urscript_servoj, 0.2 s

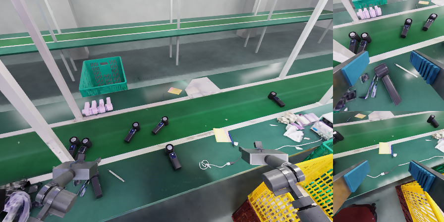R joints 113 -86 73 77 -8 -54 -159, 511 -399 233, 74 -5 -67, -4 -100 3, 74. L joints -79 -88 105 -102 19 44 -23, 474 386 193, 76 2 -65, 1 -100 -2, 74. Torso joints 333. Base. Head 0 43. Camera 59 0 899, 74 1 -67, 1 -100 -1
servoj([1.9670, -1.5086, 1.2815, 1.3512, -0.1381, -0.9344, -2.7665]) # right
rq_move(0) # right
servoj([-1.3709, -1.5342, 1.8304, -1.7828, 0.3377, 0.7643, -0.4002]) # left
rq_move(0) # left
set_torso([0.333])
set_base([0.000, 0.000, 0.0000])
set_head([0.0000, 0.7492])

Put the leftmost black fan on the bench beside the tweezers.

set_base([0.010, 0.002, -0.0147])
